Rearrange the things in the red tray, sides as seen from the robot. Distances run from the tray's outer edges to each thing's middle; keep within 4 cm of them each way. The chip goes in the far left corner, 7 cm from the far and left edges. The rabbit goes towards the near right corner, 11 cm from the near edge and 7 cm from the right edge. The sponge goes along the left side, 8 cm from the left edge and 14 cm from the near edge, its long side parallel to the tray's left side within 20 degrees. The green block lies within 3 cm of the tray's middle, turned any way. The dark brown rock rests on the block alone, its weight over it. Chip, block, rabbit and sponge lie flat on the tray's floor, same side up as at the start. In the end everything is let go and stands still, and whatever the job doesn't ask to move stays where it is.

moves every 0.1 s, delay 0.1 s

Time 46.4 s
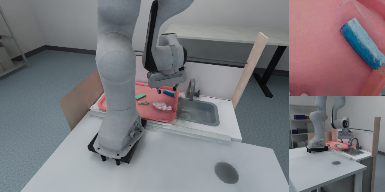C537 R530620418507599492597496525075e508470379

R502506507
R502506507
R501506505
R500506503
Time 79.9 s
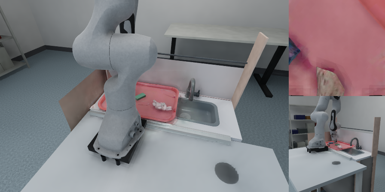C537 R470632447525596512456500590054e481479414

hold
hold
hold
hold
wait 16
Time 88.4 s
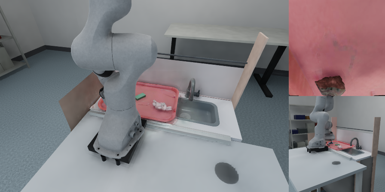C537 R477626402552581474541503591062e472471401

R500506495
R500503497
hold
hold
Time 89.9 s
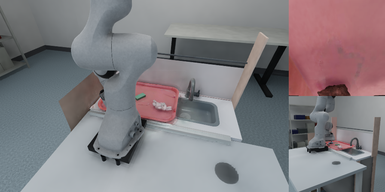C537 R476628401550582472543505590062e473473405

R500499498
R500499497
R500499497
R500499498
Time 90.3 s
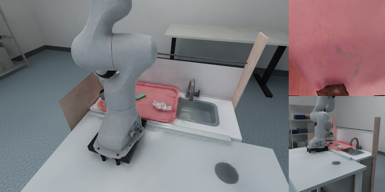C537 R476628401550582472543505590062e473473405

hold
hold
hold
hold
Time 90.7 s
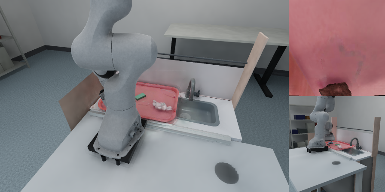C537 R476628401550582472542505590062e473473405

hold
R500502500500500500495
R500504500500500500495
R500507500500500500493
R500510500500500500493
R500510500500500500493
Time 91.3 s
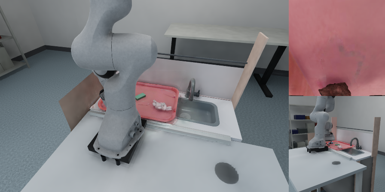C537 R476628401550582472542505591048e473473405

R500511499500501500496
R500512499500502500493
R500512498
R499512498499503500506
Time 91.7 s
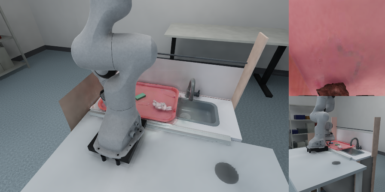C537 R477628401551582474540504592034e473473405

R499512498499503500493
R499512498499503500495
R499512498499503500493
R499511498498502500493
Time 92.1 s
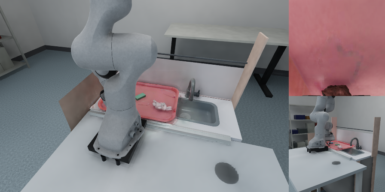C537 R477628401551582474541503591028e473473405

R499510499498501500493
R499507498498501500495
R499505498499500500493
R499501498499500500495
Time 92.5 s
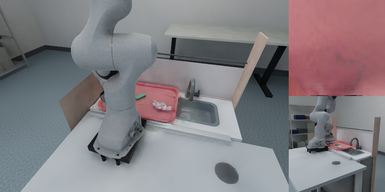C537 R477631401550582472542505590008e473476409

R500499499500500500496
R500497500500500500495
R500497501
R500497501
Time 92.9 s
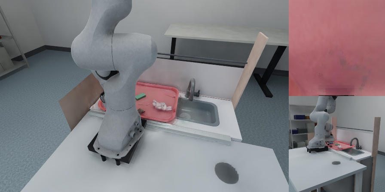C537 R476632400550582471542506590000e473477411

R500497501
R500497501
R500497501
R500497501
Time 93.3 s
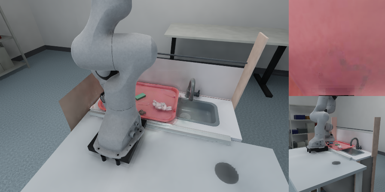C537 R476632400550582471542506590000e473477411

R500497501
R500497501
R500497501
R500497500
R500498499
R501498498
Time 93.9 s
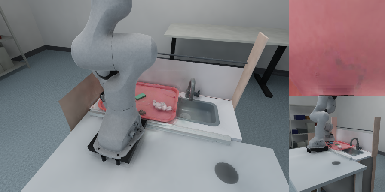C537 R476631401550582472543505590000e473476410

R501499497
R501499497
R501499497
hold
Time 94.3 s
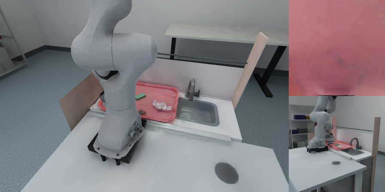C537 R476631401550582472542505590000e473476410

hold
hold
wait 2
R500497501
R500493501
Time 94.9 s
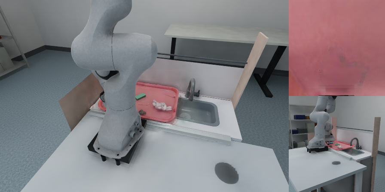C537 R476631400550582472542505590000e473476409

R500486502500502500500
R502480502500504500500
R506479501499508499500
R511480500499512499500
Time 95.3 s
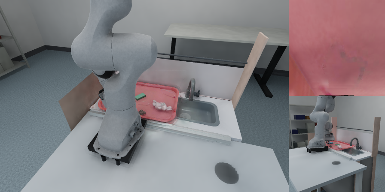C537 R475628401549581469545507589000e473473405

R515485498498515499540
R516489497498516499540
R518492495496518498540
R519493493495520497528
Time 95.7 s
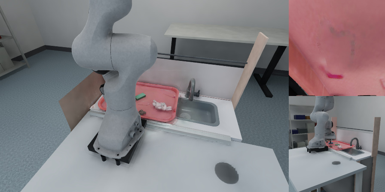C537 R479623400545580460558508581041e475469397

R521492491495521497515
R523492489495521498500
R525491489495522497500
R527490488495522497500
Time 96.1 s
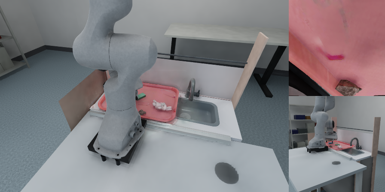C537 R484620397538575447574510567062e478468395

R526491488495521497500
R523492490496518497500
R519494492496516497500
R513496496497510498500
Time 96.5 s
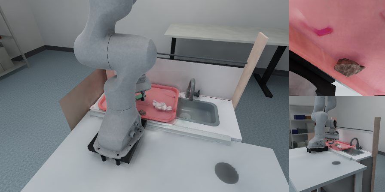C537 R491618393529571436586510550062e481467393

R511497497498508499500
R511497499498508499500
R512497499498508498500
R513497499497508498500
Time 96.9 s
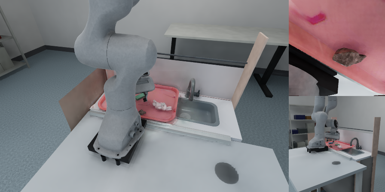C537 R493617391525569432590510543062e482467392

R514497500497508498500
R513497501497508498500
R511499503498506499500
R509500504499504499500
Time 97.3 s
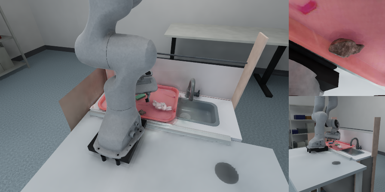C537 R495615389521567429593510536062e483467391

R507501504
R506501504
R506501504
R506501504
R505501504
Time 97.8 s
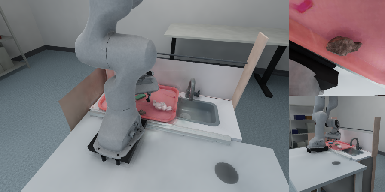C537 R496615389520567428593509535062e484467391

R504501503
R502502502
R501502500
R500502499
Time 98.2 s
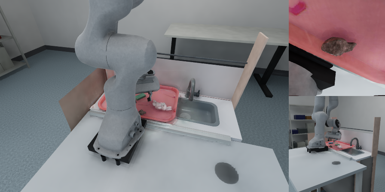C537 R497615390519567428594509533062e484467391

R500502499
R500502499
R500502499
R500502500
R500502500
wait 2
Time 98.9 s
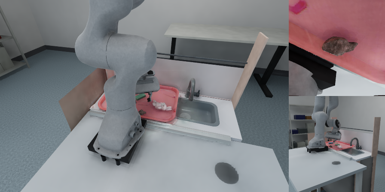C537 R497615390519566427594509533062e484467392

hold
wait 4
R500501500502505499500
R500502500504509498500
R499503500506517497500
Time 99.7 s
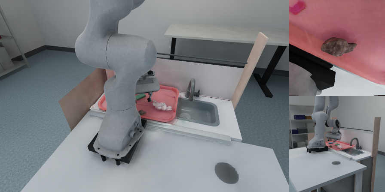C537 R497615390519566427594509533062e485467392

R498503500507523497500
R497503499507527497500
R496503499507528497500
R496502500506528496500
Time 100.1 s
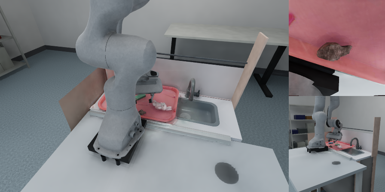C537 R498617390507570429599505515062e487467392

R495502500506529496500
R495502500505529496500
R495502500505529495500
R495502500504529495500
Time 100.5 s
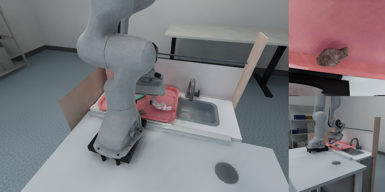C537 R498618390490573432599502488062e490467390

R495502500504529495500
R494503500504529496500
R494504499503529496500
R494505498503529496500
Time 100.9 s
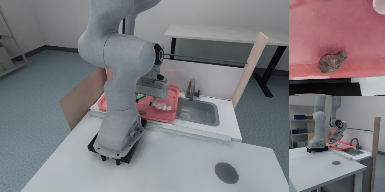C537 R498619391476575439592499462062e492467389

R493505498502529496500
R493507498501529497500
R493507498500529498500
R494510498499528499500
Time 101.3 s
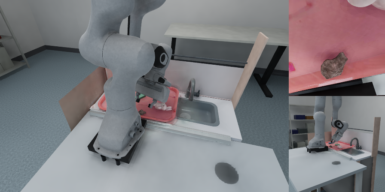C537 R498620391462577449578497438062e494468389

R494513497498528499500
R495514497498522499500
R496514498498515500500
R496514499499510500500
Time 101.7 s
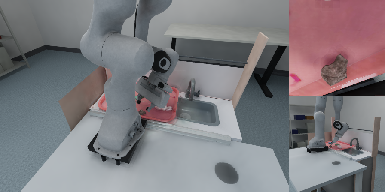C537 R497623390451577458561496421062e498470391

R497512502500507500500
R497511503500505500500
R496510504501503500500
R496508504
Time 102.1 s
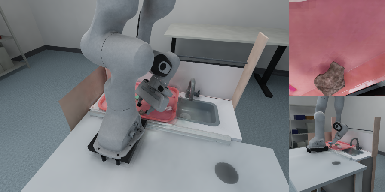C537 R497626389449576460556494417062e502472395

R496507504
R496505504
R497503504
R497502504
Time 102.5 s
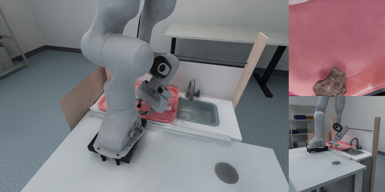C537 R496628389449576460555493417062e503474397

R497501505
R497501505
R498501504
R499501502
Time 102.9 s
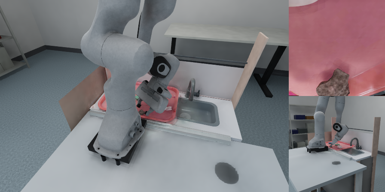C537 R496628389449576461555494416062e503474397

hold
hold
hold
R500502500500500500495
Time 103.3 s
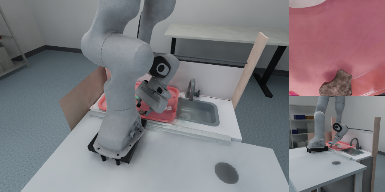C537 R496628390448577462554495416062e503474398

R500504500500500500495
R500506500500500500495
R500508500500500501495
R500508500499500501495
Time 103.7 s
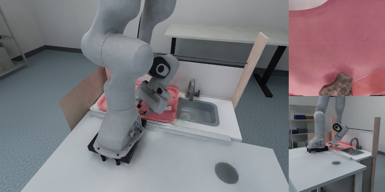C537 R496629390448577462554495416050e504475398

R500507500499500501495
R500505500499500500495
R500502500500500500495
R500500500500500500495
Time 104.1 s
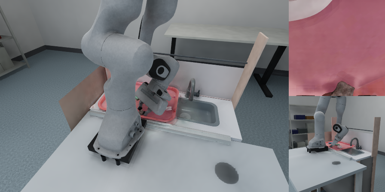C537 R496631390448576462554495416038e506477401

R500500500500500500495
R500500500500500500495
R500500500500500500495
R500500500500500500495
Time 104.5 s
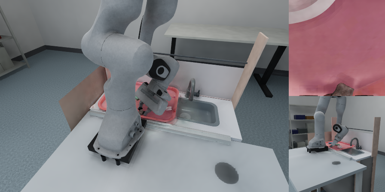C537 R496631390448576462554495416030e506477401

R500500500500500500495
R500500500500500500495
R500500500500500500495
R500500500500500500508
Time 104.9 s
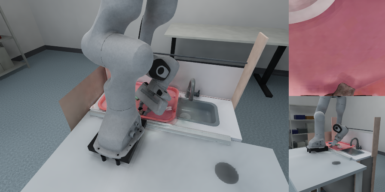C537 R496631390448576462554495416029e506477401

R500496500
R500493501
R500485502500501499500
R500478503499502499500
R499468506496505497500
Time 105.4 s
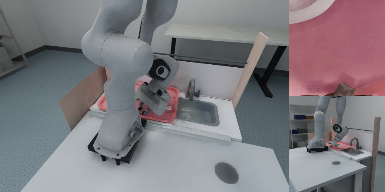C537 R496631390448576462554495416029e506476400

R499461508494509494500
R499458512492514491500
R497457514491517488500
R494463515492519487500
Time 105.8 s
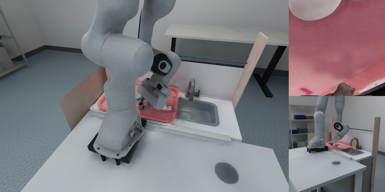C537 R496624394446576463544489411029e501472394

R492469516493521487500
R491477517496522488500
R489482518498524489500
R489486520499524490500
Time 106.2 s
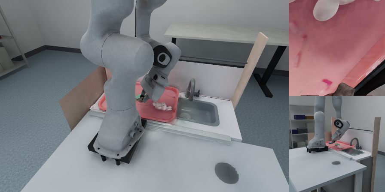C537 R496618400448580471523480405029e494467386

R490489520500525491500
R490490520501525492500
R491490520502525492500
R491490519503525494500
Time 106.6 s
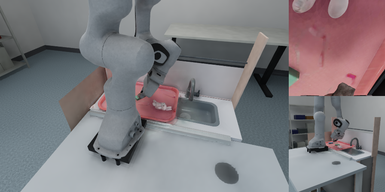C537 R495617408447584485496480402029e490466384

R491490519503525495500
R491490519505525497500
R491490519506524498500
R491490518507523500500
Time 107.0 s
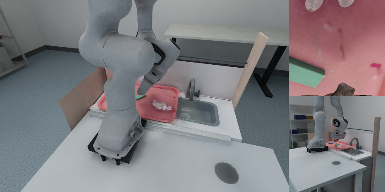C537 R494617414449586503469484406029e489465384

R492490518509522501500
R494491512507515501500
R495491512507513502500
R494492512507512503500
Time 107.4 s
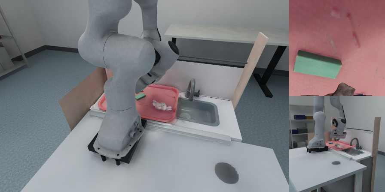C537 R493617419450585519448489415029e488465384

R494492514508512504500
R493493511507508503500
R494494512507507504500
R494494512507508505500
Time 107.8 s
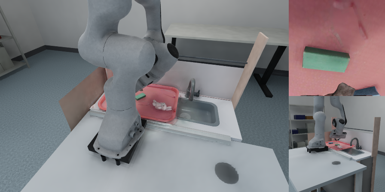C537 R493616422452583530439493421029e488465384

R494495514508509506500
R496496513508509506500
R497497510506506505500
R499498507504503504500
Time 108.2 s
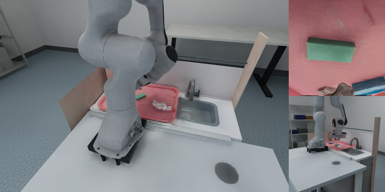C537 R492616424453579539432495427029e488465384

R499499505503501503500
R499499505503501503500
R499499504502501502500
R499498504502501502500
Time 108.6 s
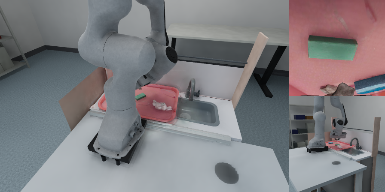C537 R492615425452578540431495428029e488465385

R499499503
R499499502
hold
hold
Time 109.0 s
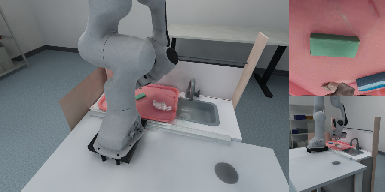C537 R492615426452577542430495429029e489466385

hold
hold
hold
hold
hold
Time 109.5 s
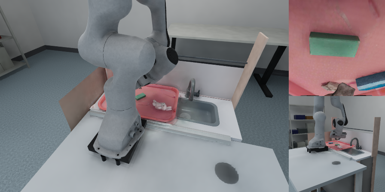C537 R492615426451577542430495428029e489466385

hold
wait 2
R503507497
R506514495
R506521495
